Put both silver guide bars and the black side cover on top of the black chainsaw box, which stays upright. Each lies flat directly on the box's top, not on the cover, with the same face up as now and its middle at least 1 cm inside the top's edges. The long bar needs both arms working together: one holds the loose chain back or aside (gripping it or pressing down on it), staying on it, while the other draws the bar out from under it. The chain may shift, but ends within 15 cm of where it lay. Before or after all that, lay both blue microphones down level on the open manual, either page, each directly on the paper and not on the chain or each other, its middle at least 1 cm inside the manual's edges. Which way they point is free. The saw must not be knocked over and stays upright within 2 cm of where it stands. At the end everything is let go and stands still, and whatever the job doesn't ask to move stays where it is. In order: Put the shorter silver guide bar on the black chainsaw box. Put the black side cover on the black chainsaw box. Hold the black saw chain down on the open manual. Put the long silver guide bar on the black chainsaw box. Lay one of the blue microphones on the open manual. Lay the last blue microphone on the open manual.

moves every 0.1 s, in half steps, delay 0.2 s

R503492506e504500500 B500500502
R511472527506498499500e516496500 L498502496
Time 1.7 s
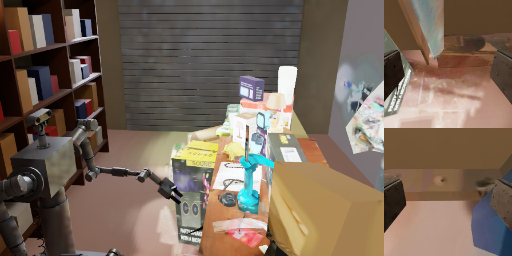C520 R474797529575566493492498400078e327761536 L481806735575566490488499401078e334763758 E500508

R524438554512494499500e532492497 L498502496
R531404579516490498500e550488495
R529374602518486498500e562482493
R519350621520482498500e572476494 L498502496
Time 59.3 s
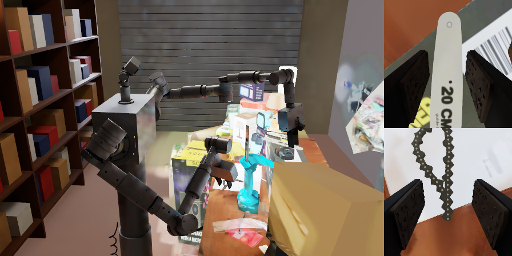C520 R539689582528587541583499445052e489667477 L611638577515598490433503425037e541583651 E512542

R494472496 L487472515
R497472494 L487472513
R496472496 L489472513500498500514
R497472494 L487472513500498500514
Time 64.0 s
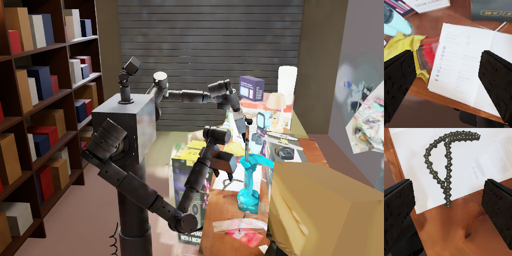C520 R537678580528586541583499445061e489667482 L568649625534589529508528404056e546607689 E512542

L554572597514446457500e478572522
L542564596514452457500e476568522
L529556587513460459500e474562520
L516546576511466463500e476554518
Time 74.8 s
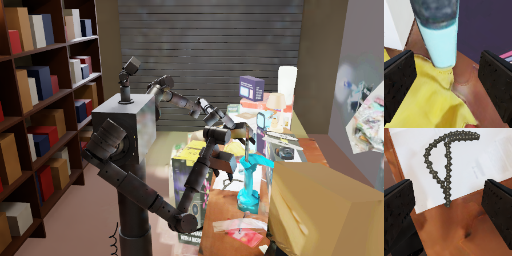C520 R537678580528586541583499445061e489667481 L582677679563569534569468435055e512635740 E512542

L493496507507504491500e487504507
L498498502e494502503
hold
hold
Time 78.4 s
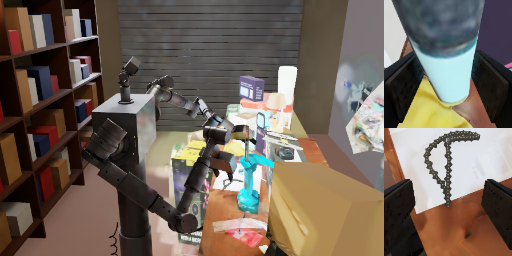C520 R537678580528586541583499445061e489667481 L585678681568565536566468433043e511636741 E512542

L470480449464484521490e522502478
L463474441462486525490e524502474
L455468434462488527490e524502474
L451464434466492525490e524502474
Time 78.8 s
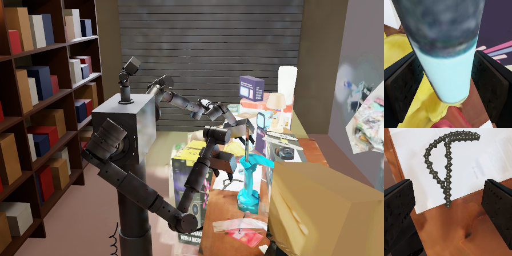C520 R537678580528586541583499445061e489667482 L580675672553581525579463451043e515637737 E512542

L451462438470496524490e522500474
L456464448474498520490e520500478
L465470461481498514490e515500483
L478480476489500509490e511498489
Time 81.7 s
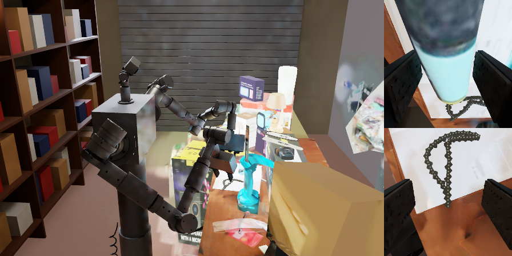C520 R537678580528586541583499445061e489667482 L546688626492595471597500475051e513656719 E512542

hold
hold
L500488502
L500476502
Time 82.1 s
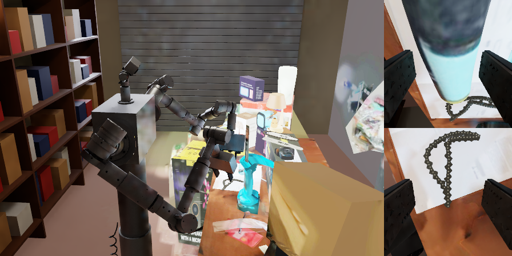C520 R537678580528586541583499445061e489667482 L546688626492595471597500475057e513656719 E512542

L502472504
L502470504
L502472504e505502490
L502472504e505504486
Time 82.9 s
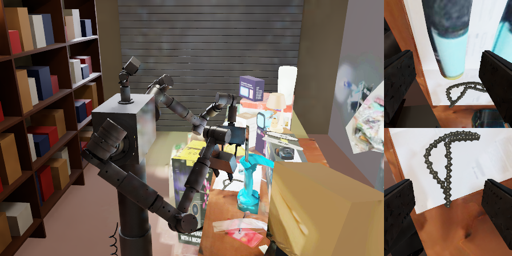C520 R537678580528586541583499445061e489667482 L546678628492595471597500475057e516655717 E512542

hold
hold
L502492500500502498500e505488508
L504472500498506496500e524456526
L504450502501508494500e542414546
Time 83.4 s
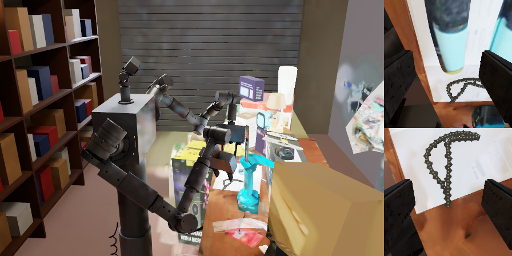C520 R537678580528586541583499445061e489667482 L546677628492595471597500474057e518652717 E512542

L501434508502510494500e551374560
L498426518502508496500e544348570
L494424528e524336572
L491426531502494500500e502340568
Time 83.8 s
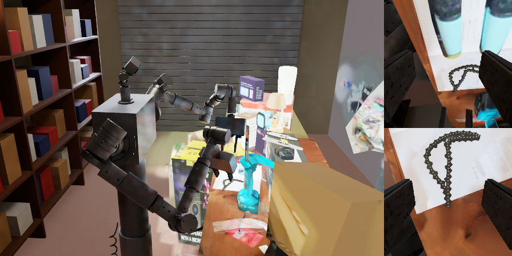C520 R537678580528586541583499445061e489667482 L546666629493595471595497468057e525634727 E512542

L491434531500488504500e487360557
L494448526500488504500e478392544
L497468516500492502500e482436527
L499486506e491476511
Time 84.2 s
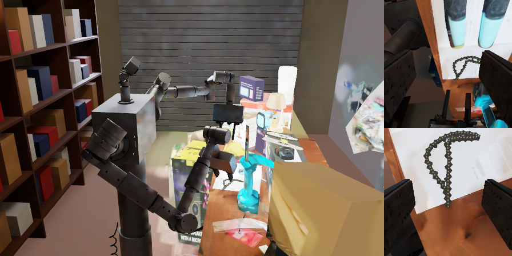C520 R537678580528586541583499445061e489667482 L544652634492595471596499473057e526605739 E512542

hold
hold
hold
hold
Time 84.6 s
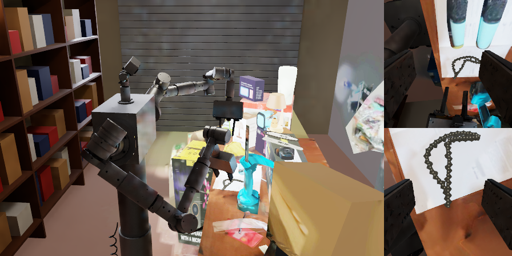C520 R537678580528586541583499445061e489667482 L543649636493595470597500475057e524598742 E512542

hold
hold
hold
hold
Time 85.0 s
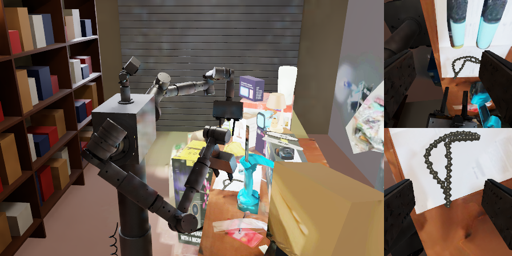C520 R537678580528586541583499445061e489667482 L543649636493595470597500475057e524598742 E512542

hold
hold
hold
hold
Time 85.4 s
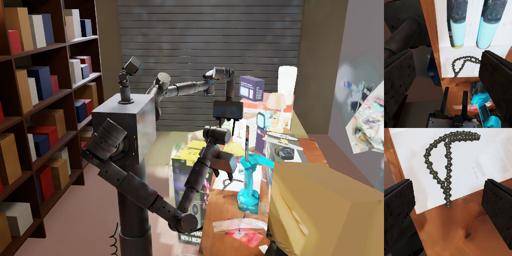C520 R537678580528586541583499445061e489667482 L543649636493595470597500475057e524598742 E512542

hold
hold
hold
hold
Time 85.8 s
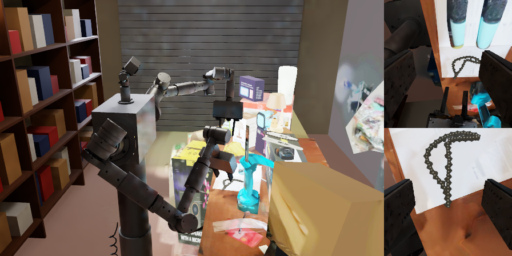C520 R537678580528586541583499445061e489667482 L543649636493595470597500475057e524598742 E512542

done
